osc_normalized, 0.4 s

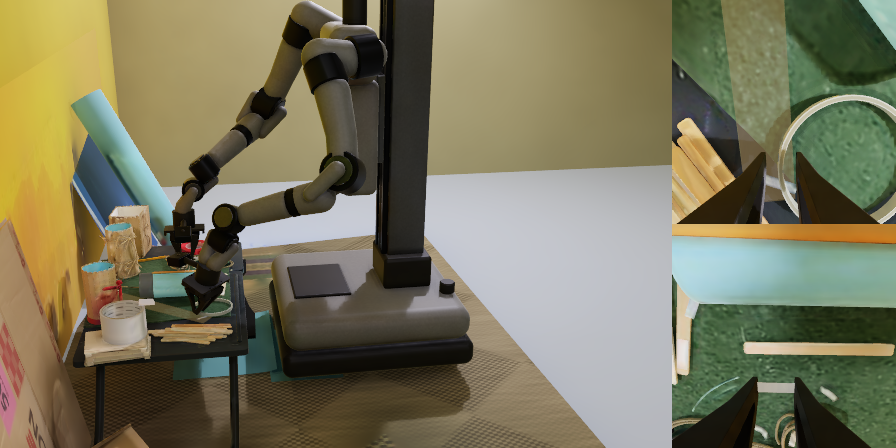R 470 -8 62, 0 13 -99, 100 1 0, 22. L 438 198 23, 25 -23 -94, -65 -76 2, 19. Base. Camera 367 1828 820, -15 -93 -34, -99 16 0

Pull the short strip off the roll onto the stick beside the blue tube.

[0.002, 0.001, -0.001, 0.000, 0.000, 0.000, 0.59, 0.006, 0.008, 0.001, 0.010, -0.010, 0.000, 0.56, 0.000, 0.000, 0.000]
